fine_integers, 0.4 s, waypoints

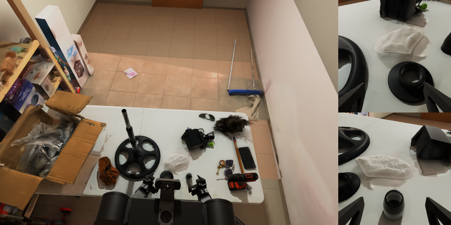R 295 -158 113, 85 40 -34, 43 -90 2, 74. L 294 81 81, 77 -51 -38, -56 -83 -1, 71. Camera -103 -7 1474, 56 2 -83, 6 -100 1
29454,-15815,11328,-23288,-5432,-16458,7433,29446,8082,8077,22715,-6964,15266,7062

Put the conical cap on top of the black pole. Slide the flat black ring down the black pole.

28429,-16573,6598,-23463,-5356,-16305,7516,28279,5067,6110,22593,-7071,15148,7161
